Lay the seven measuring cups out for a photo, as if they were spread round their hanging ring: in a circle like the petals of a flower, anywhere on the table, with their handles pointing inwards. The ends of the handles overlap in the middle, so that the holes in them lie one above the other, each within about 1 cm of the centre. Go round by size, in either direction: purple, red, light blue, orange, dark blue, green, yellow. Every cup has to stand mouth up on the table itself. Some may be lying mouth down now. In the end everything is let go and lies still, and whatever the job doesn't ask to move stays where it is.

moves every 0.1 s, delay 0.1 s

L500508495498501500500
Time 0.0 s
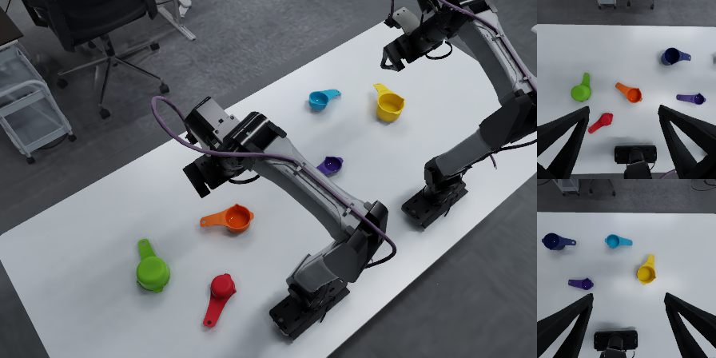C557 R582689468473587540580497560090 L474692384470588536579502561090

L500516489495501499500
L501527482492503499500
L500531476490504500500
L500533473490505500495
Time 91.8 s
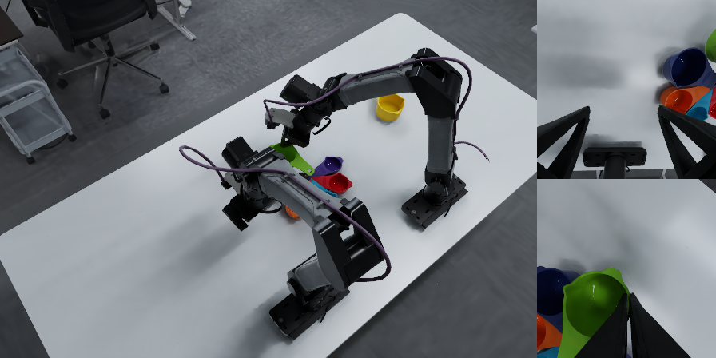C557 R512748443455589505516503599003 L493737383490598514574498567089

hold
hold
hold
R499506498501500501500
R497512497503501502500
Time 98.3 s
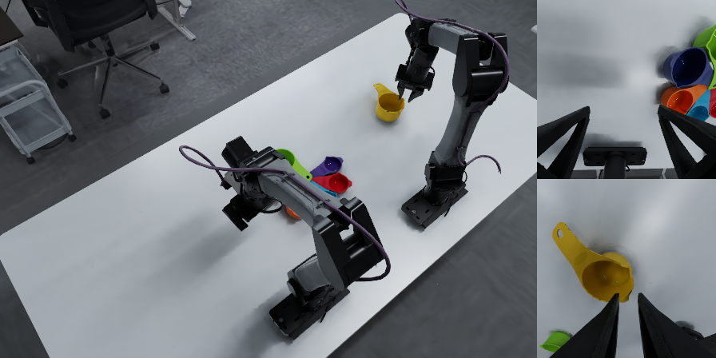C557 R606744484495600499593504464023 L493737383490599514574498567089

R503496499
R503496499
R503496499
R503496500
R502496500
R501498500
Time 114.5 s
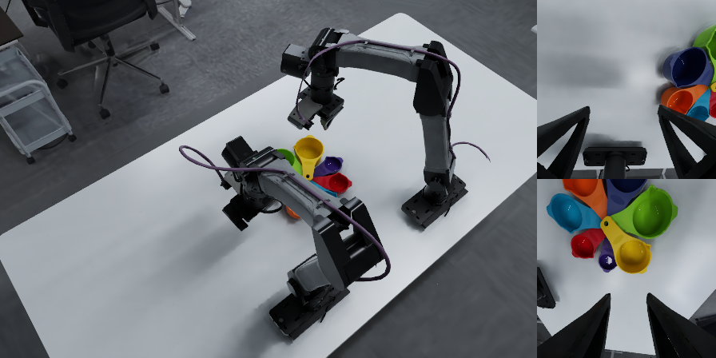C557 R537726443504600498429505571045 L493737383490599514574498567089

hold
hold
hold
hold
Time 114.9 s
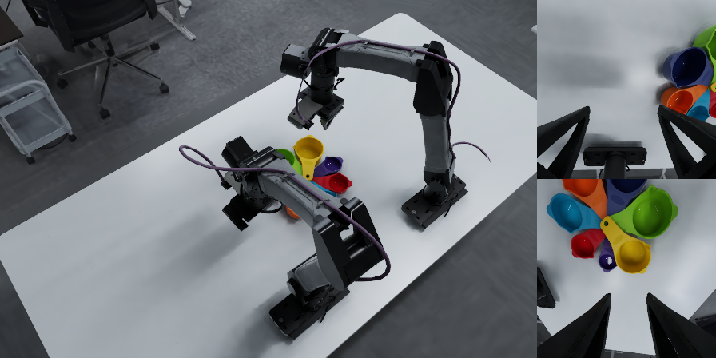C557 R537726443504600498429505571045 L493737383490599514574498567089

done
